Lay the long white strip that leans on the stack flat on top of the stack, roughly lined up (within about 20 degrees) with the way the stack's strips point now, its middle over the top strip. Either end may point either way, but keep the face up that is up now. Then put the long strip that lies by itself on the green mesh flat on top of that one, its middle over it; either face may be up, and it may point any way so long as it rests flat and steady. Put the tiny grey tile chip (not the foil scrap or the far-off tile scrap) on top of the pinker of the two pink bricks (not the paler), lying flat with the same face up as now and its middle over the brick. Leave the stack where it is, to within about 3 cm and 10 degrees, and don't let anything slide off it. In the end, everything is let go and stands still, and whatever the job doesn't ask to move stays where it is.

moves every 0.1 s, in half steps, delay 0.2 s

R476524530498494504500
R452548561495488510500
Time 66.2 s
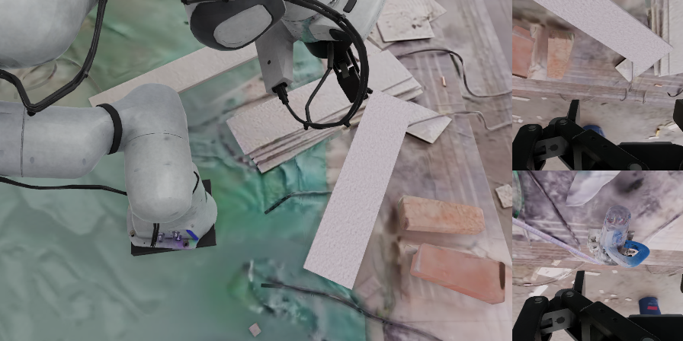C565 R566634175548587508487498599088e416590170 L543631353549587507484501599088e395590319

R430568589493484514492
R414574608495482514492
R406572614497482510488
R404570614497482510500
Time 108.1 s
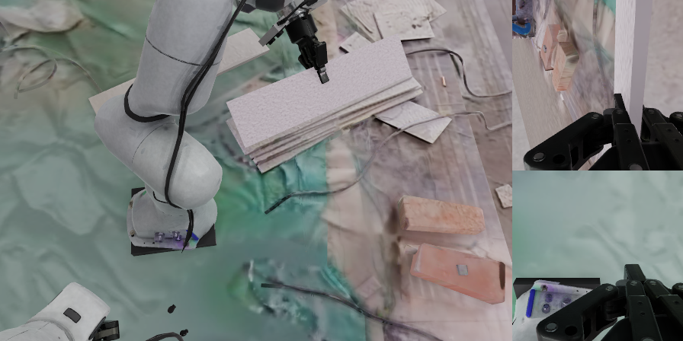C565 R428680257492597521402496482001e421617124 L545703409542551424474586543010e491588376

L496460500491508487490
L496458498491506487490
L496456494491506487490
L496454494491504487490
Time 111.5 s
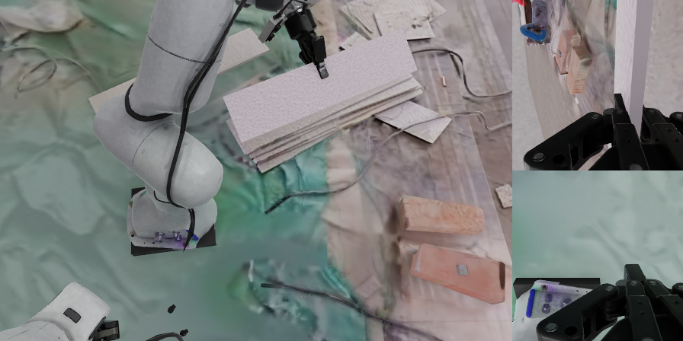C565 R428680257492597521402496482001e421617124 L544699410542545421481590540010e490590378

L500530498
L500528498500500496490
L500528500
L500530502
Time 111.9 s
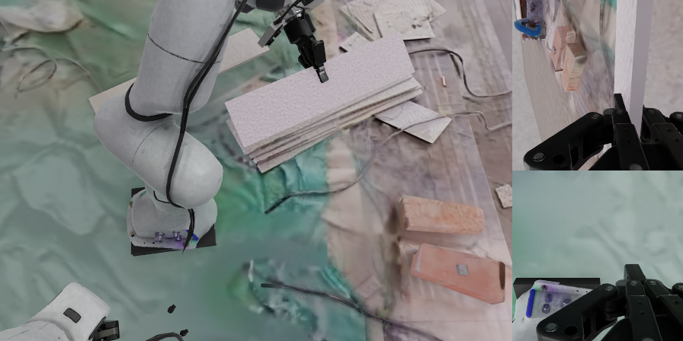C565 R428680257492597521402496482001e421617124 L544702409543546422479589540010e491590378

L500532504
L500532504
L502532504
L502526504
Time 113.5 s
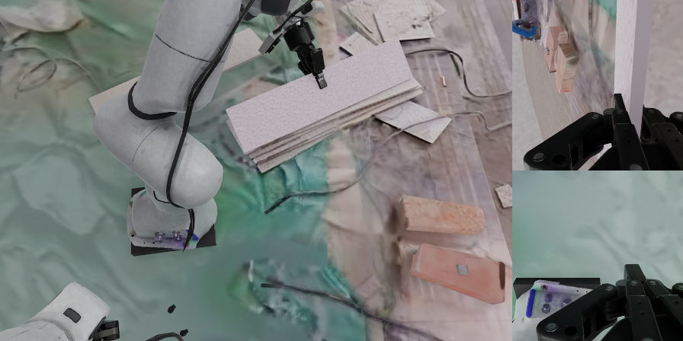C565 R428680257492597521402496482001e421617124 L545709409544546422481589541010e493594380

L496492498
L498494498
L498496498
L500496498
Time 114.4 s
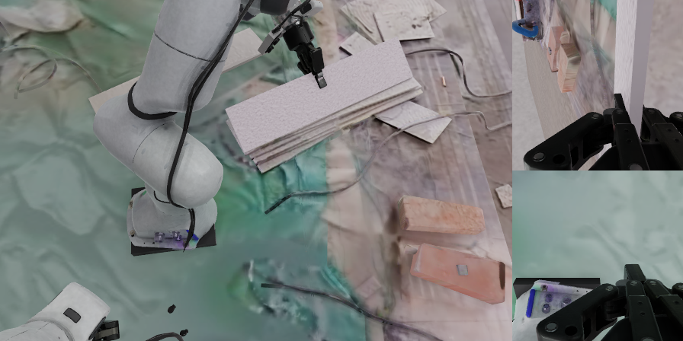C565 R428680257492597521402496482001e421617124 L545709409544545422481589541010e492594380

L500502500511500509540
L498508498513502511539
L496520494515502515527
L495532490519504517514
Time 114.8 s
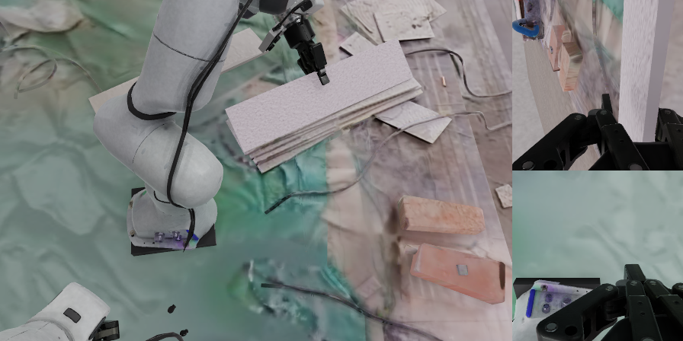C565 R428680257492597521402496482001e421617124 L545706410544545422482589541040e492593380

L490546493521504519500
L486554495523504520500
L480552507519504517500
L471548516515504515500
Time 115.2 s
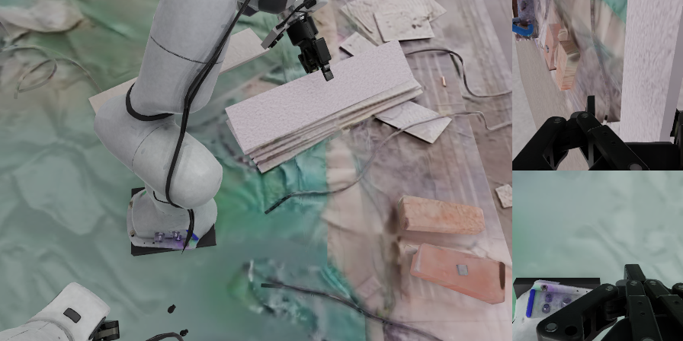C565 R428680257492597521402496482001e421617124 L547705410543549424480587545061e492590378

L464544528511504515500
L457542537511504515500
L455542547509506513500
L454542551509506513500
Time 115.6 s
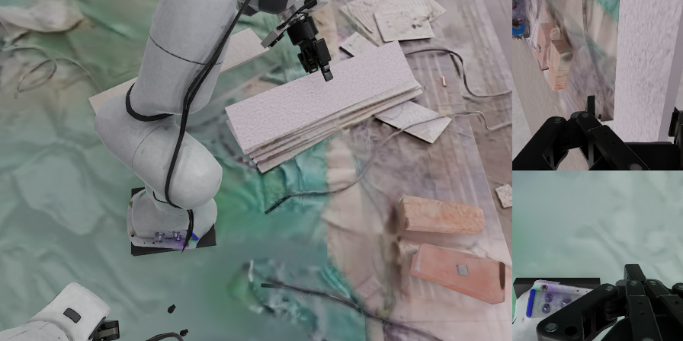C565 R428680257492597521402496482001e421617124 L546707412543552426479585548061e492590377

L456534553507506513500
L458526551505506512500
L461498547505508512500
L463474544505508512500
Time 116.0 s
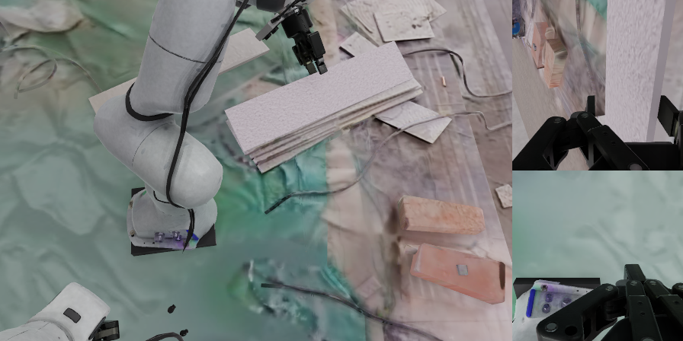C565 R428680257492597521402496482001e421617124 L542705417543554428478584549061e490590378

L463466546507506515500
L463460544509504515500
L468486532509504515500
L472518522509504515500
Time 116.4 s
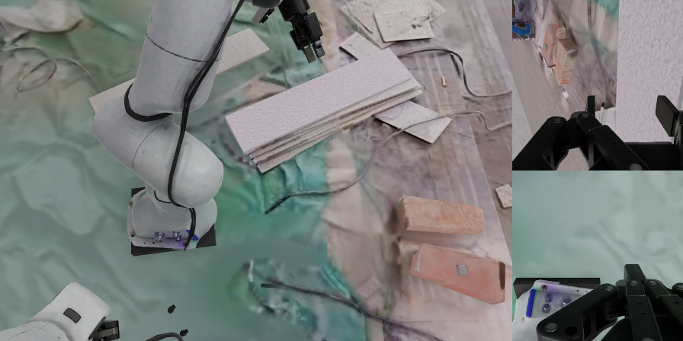C565 R428680257492597521402496482001e421617124 L540694423543552426480585548061e488589379

L477544514507504515500
L481560509507504515500
L481564509507504517500
L481566509507504517500
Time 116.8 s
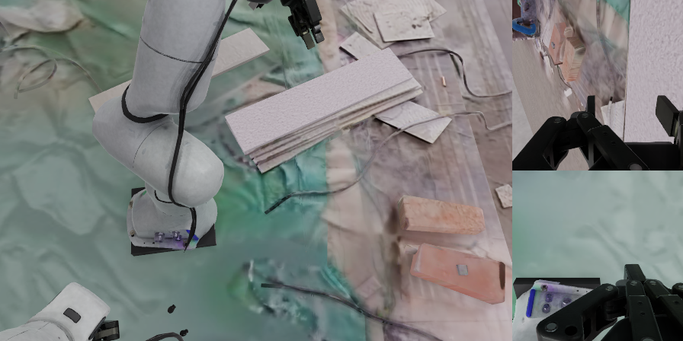C565 R428680257492597521402496482001e421617124 L538686425543552426480585549061e486587377

L487560511507502513500
L495548510505502508500
L500530506504502506500
L500512504
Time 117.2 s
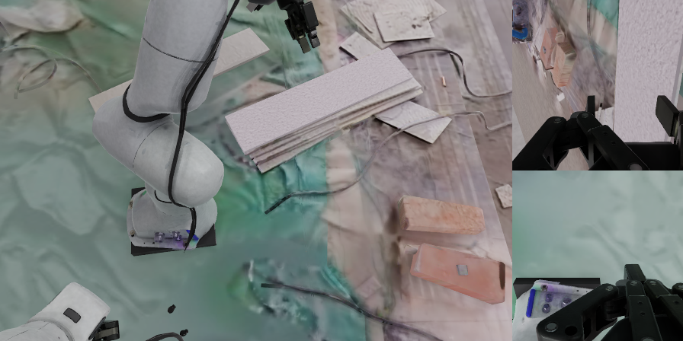C565 R428680257492597521402496482001e421617124 L536692425540555427476583550061e487588378

L500498506
L500490506
L498490504
L498494500
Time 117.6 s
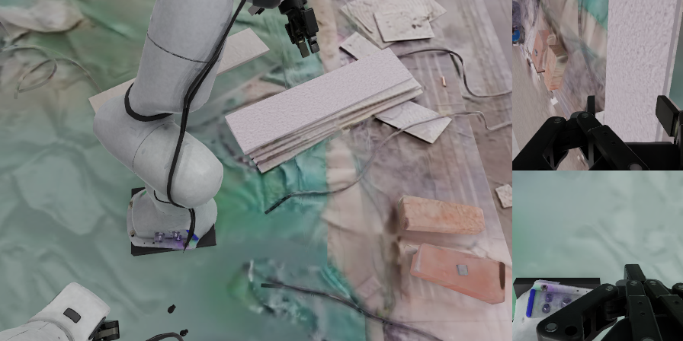C565 R428680257492597521402496482001e421617124 L536695426538557427474582551061e489590379

L498494496
L498496494
L498496494
L498496494
L498496496
L500496496
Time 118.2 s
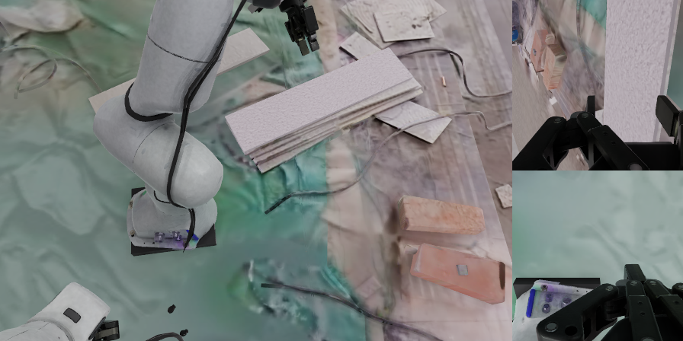C565 R428680257492597521402496482001e421617124 L536695426537558428474582552061e489589379

L500498498
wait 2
L454500501504498502500
L407500506510496505500
L369500509516494507500
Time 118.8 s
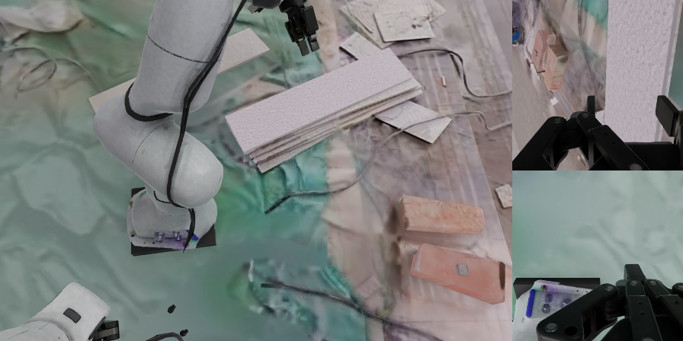C565 R428680257492597521402496482001e421617124 L536695426537558427474582552061e488589379

L351498510520492505500
L349496506520490505495
L354496502522492505495
L360500500522492505494
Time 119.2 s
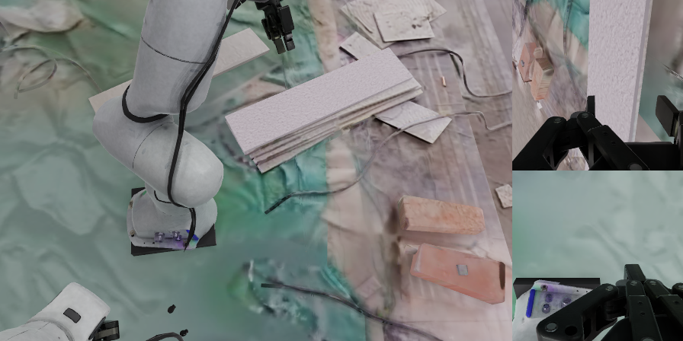C565 R428680257492597521402496482001e421617124 L517696429535563431469577555061e484586377

L362502501522494507500
L362502503522494507500
L361502505522494507500
L361502509522494507500
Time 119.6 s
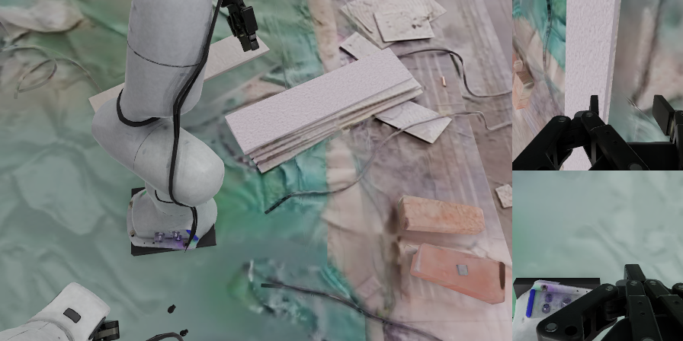C565 R428680257492597521402496482001e421617124 L494696430534571438462570560055e477580373

L359502508522494507500
L359502510522496507500
L359502510522496507500
L359502510522496507494
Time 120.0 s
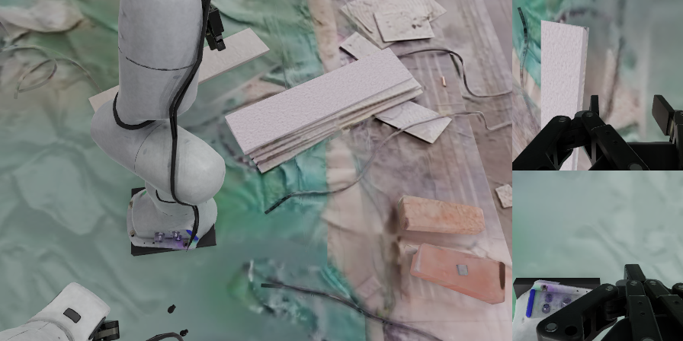C565 R428680257492597521402496482001e421617124 L471696431532578446456563564055e471576370

L359500512524496508494
L359500512523496510493
L359500514523496510500
L359500514521496509500
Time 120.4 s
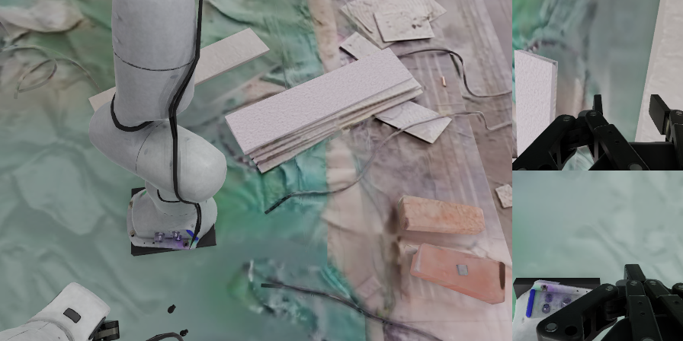C565 R428680257492597521402496482001e421617124 L448697432529584454451554568049e465575369

L359500514521496509500
L361502515521496509500
L363506517519498509500
L381522518517498509500
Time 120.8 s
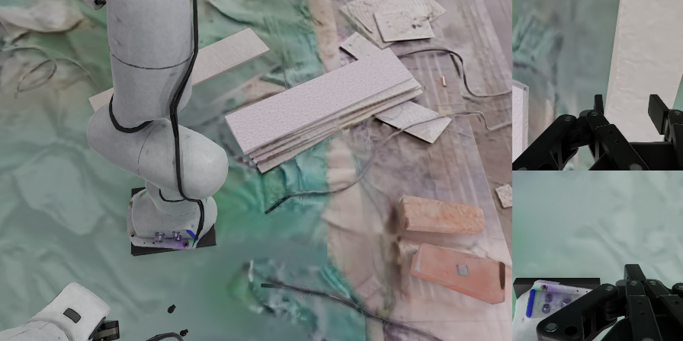C565 R428680257492597521402496482001e421617124 L427697434526589463446545571047e461574369

L396538519513500511500
L427564519509500509500
L450586521506502506500
L474604522
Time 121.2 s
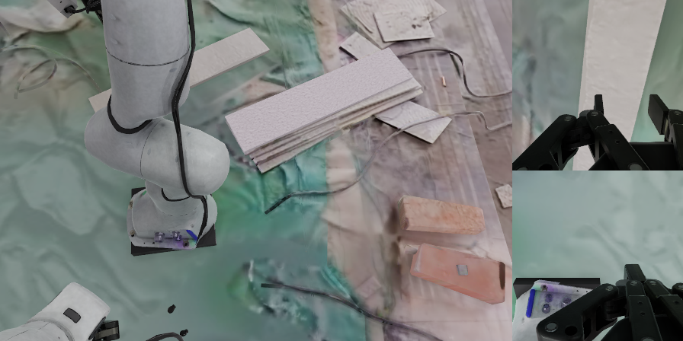C565 R428680257492597521402496482001e421617124 L410699433524593471442537573047e457575371

L486616523
L492600524
L493578522
L490556523
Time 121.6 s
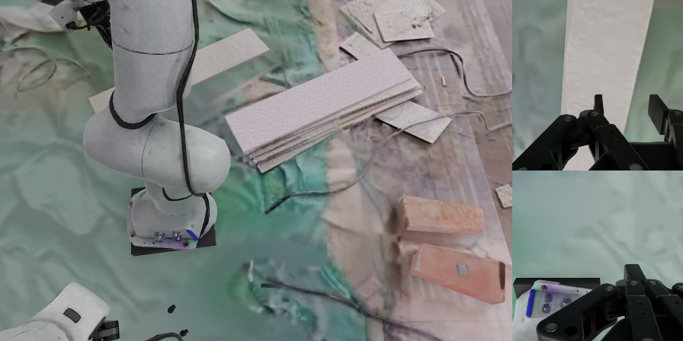C565 R428680257492597521402496482001e421617124 L406711433522593471442536573047e457580378

L490542525506500500500
L490536527508500501500
L490538525508500499500
L490538525506500498500
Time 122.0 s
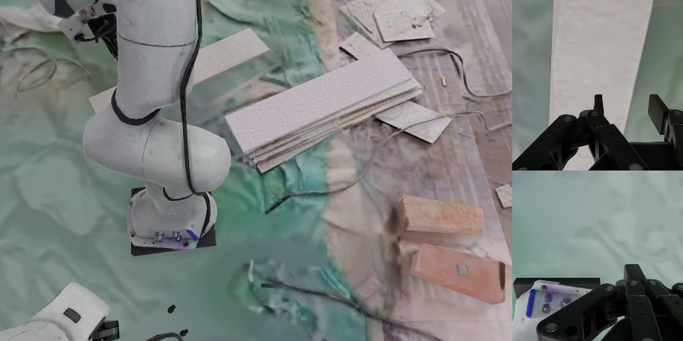C565 R428680257492597521402496482001e421617124 L406719433521593470442536573047e458585383

L490538523
L488538523
L490536525506500500500
L490534525506502500500
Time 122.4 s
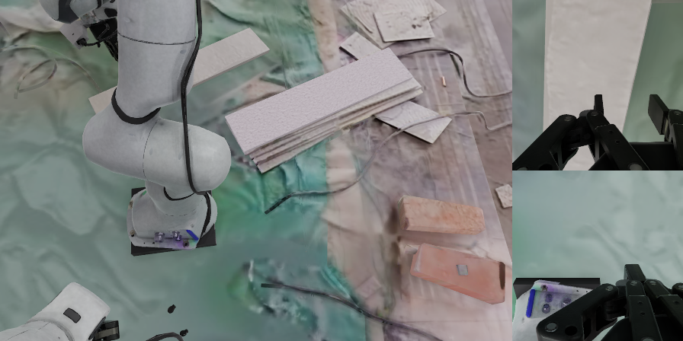C565 R428680257492597521402496482001e421617124 L406723433522593470442537573047e458586385

L490530525506502500500
L490528525506500500500
L490528523506500500500
L490528523506500500500
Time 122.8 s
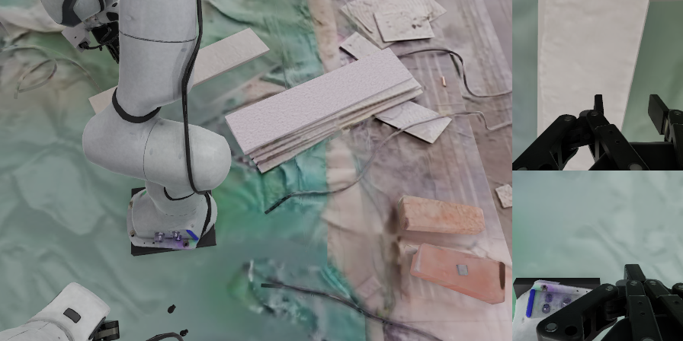C565 R428680257492597521402496482001e421617124 L406726433521593470442537573047e458588386

L490528523506500498500
L490524523506500498500
L490520523508500499500
L490518523508500501500
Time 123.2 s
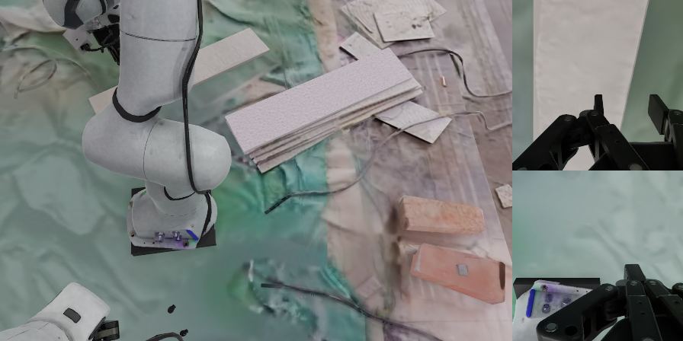C565 R428680257492597521402496482001e421617124 L406728433521593470442537572047e458589387

L490514523506500500500
L493514522506500500500
L493514522506500500500
L493514518
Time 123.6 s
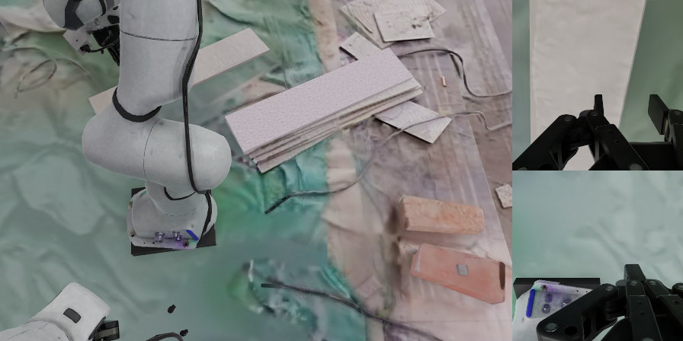C565 R428680257492597521402496482001e421617124 L406728434521593471442536573047e457590388

L493512512
L495512508
L496512506
L496512502
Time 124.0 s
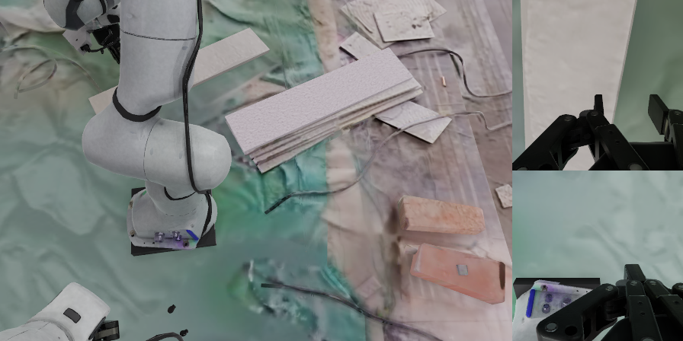C565 R428680257492597521402496482001e421617124 L405729436521594473442535573047e457590388

L498512500
L498512498
L498512498
L498512498
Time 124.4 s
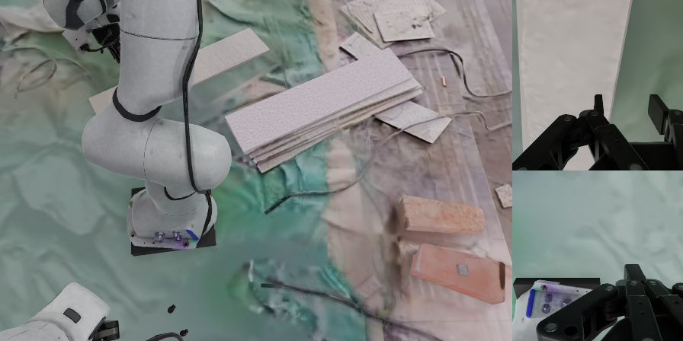C565 R428680257492597521402496482001e421617124 L405729436521594474442534574047e457590388

L498512498
L498512498
L498512498
L498512498
L498512498
L498500498
L498490498
L500490496
L500490496
L505490488
L507490482
L512490475
L516490469
L519490461
L523490453
L528490448
L532490440
L534490436
L500500500500500500500
hold
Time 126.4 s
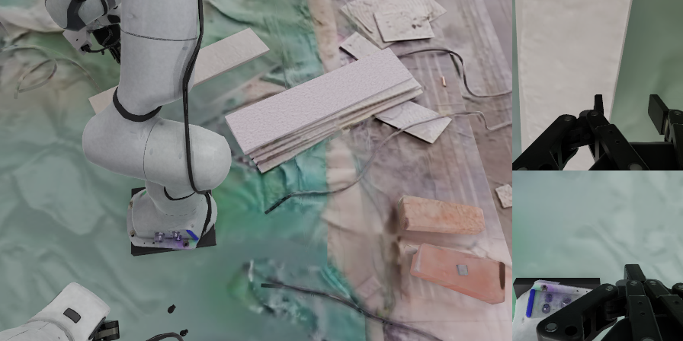C565 R428680257492597521402496482001e421617124 L405729436520595474441533574047e458590388

hold
hold
hold
hold
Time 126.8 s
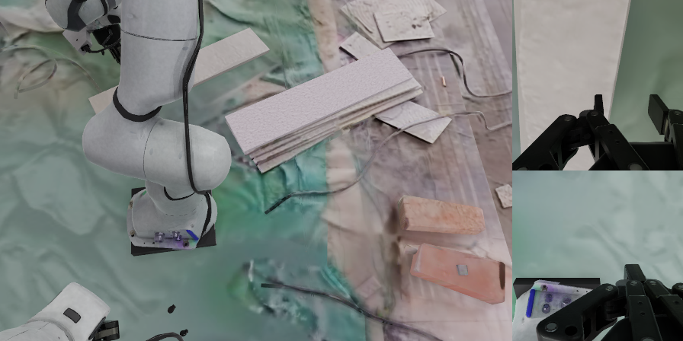C565 R428680257492597521402496482001e421617124 L405729436520595475441532574047e458590388

hold
L500496500496500498500
L500492502494500496500
L498488502494500496500
L498484504
L498486502
L500486498
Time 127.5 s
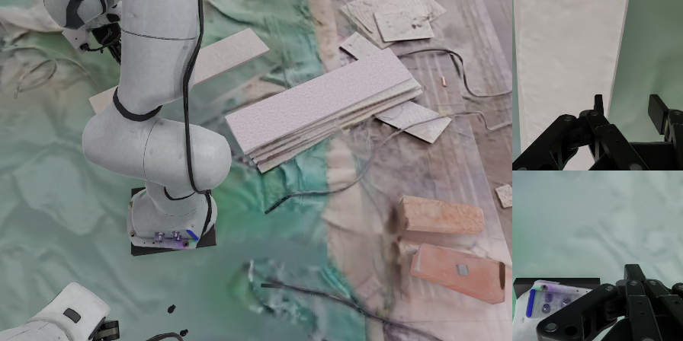C565 R428680257492597521402496482001e421617124 L405729437521594473442534574047e458591389

L502486496
L502486496
L502486496
L502486496
L502486496
L502486496
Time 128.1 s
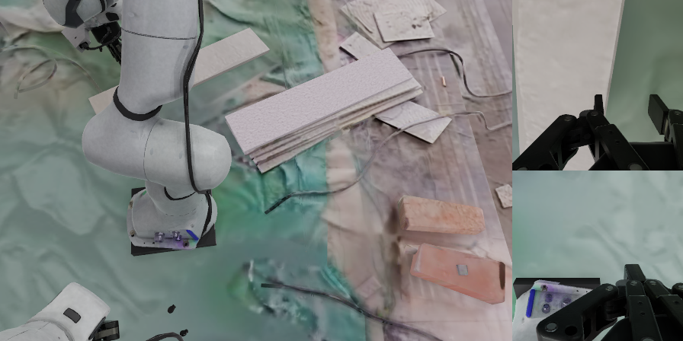C565 R428680257492597521402496482001e421617124 L404729438521594473442534574047e457592389

L500486496
L498488496
L498488496
L498490496
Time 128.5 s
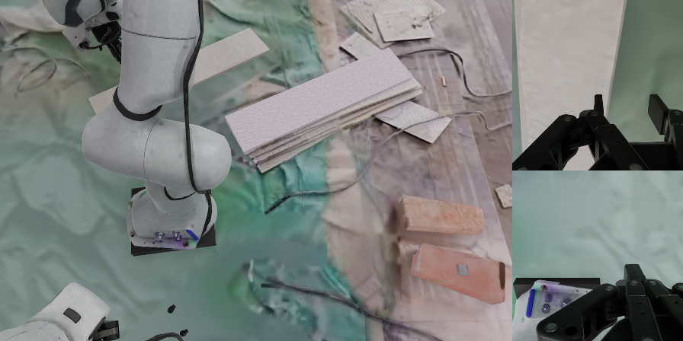C565 R428680257492597521402496482001e421617124 L405728438522594473442535574047e457592389

L500492496
L504492498
L506494498
L506494498
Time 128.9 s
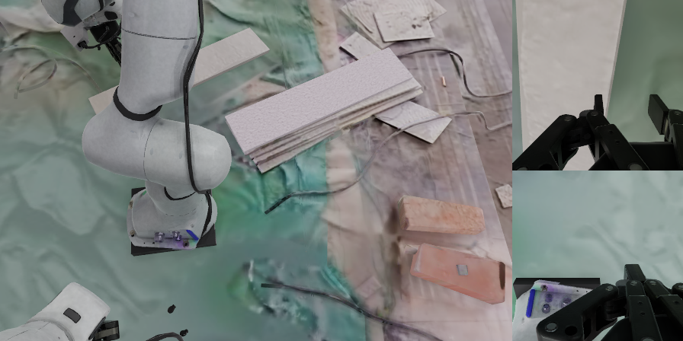C565 R428680257492597521402496482001e421617124 L404728437522594472442535574047e457591389

L504496498
L504498498
L504502496
L504502496
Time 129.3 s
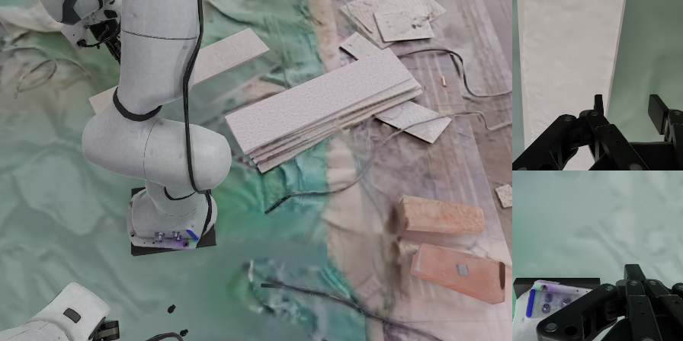C565 R428680257492597521402496482001e421617124 L404727438522594472443535574047e457591389

L502502496
L502502498
hold
hold
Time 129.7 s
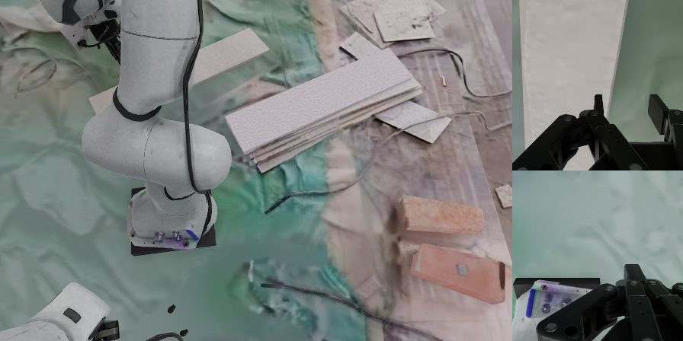C565 R428680257492597521402496482001e421617124 L404727437522593472442535573047e457591389

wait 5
L502502494
L507502488
L509502483502502502500
L511502479
L511500479
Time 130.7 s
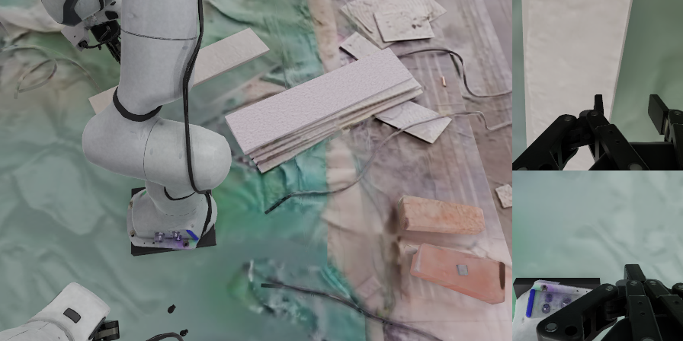C565 R428680257492597521402495482001e421617124 L405727436522593472442536573047e458590388

L512498477
L510498477
L508496476
L506496476
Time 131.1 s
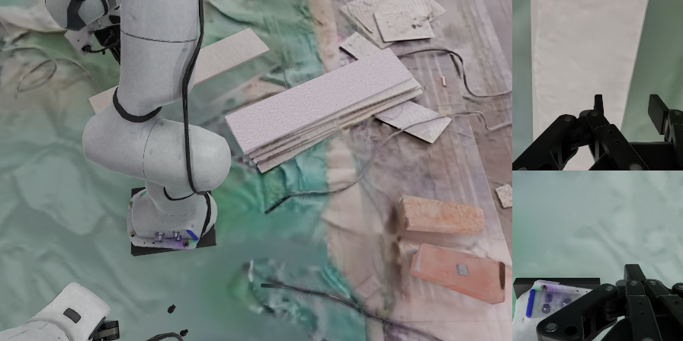C565 R428680257492597521402495482001e421617124 L408728433521594472442535574047e459588386

L505496478
L505496478
L506496476
L504496476
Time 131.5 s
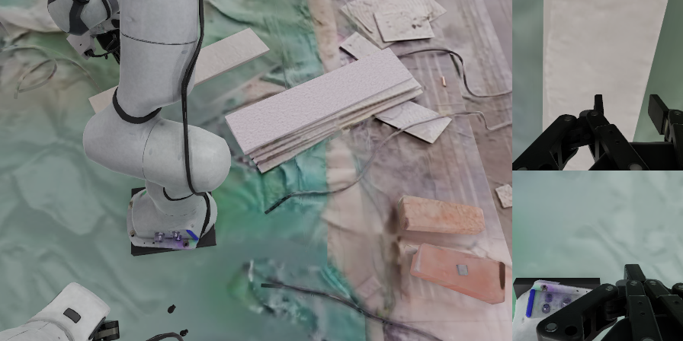C565 R428680257492597521402495482001e421617124 L410728430522594472442535574047e459587385

L506496472
L508496466
L511496463
L513496461
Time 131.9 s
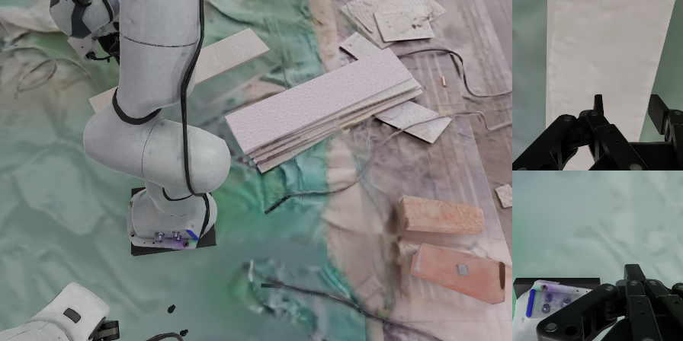C565 R428680257492597521402495482001e421617124 L410728428520594473442533574048e460585383

L515498459
L515498459
L515498459
L515498459
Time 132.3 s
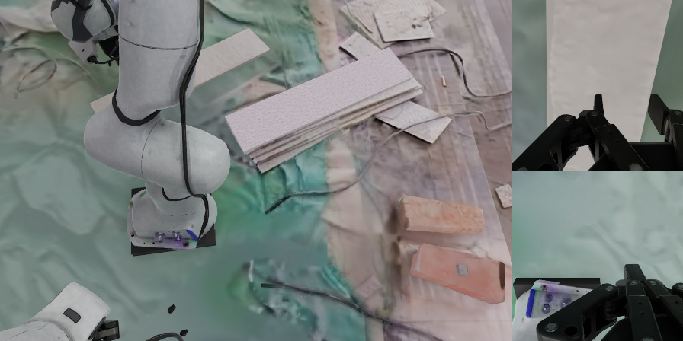C565 R428680257492597521402495482001e421617124 L412728425520594474442533574048e460583381

L515500459
L517500459
L517500459
L517498459
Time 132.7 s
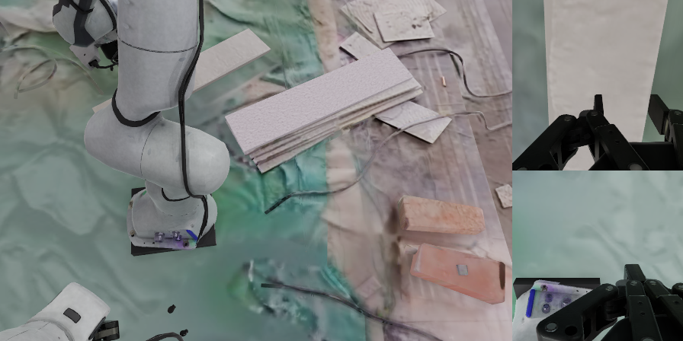C565 R428680257492597521402495482001e421617124 L413728422520594474441533574048e461581379

L517498459
L517498459
L519498461
L519498461
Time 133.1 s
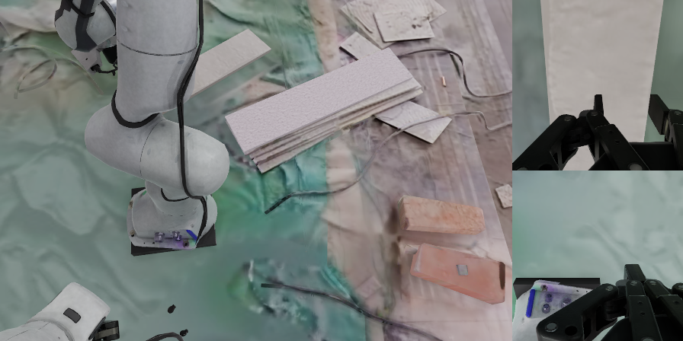C565 R428680257492597521402495482001e421617124 L415728418520594473442533574048e461580377

L519498461
L519496463
L519496463
L521496463
